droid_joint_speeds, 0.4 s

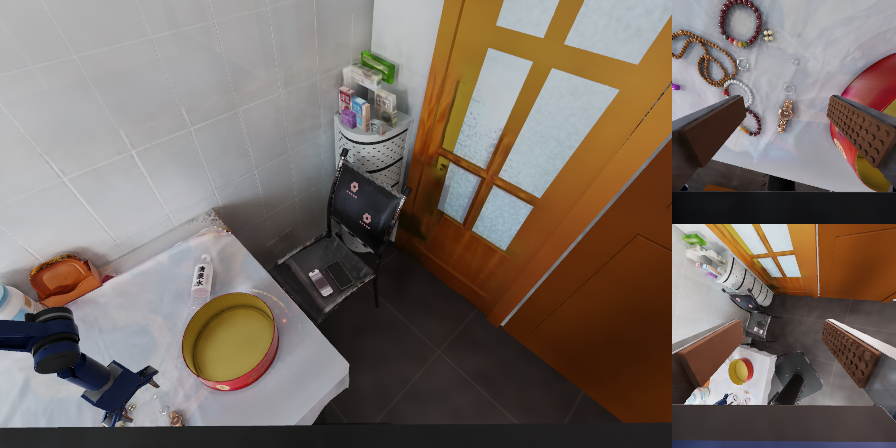R joints 98 -44 -148 -57 -145 -83, 247 -510 760, 55 0 -84, -54 -76 -36, 75. L joints 61 36 -86 119 -27 62, 227 499 115, 1 0 -100, 90 -44 0, 75. Torso joints 387. Base. Camera 26 1 1013, 66 1 -75, 0 -100 -1

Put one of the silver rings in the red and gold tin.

[0.00, 0.00, 0.00, 0.00, 0.00, 0.00, 0.00, 0.11, 0.55, 0.75, -0.26, 0.16, 0.02, 0.00, 0.000, 0.000, 0.000, 0.000]
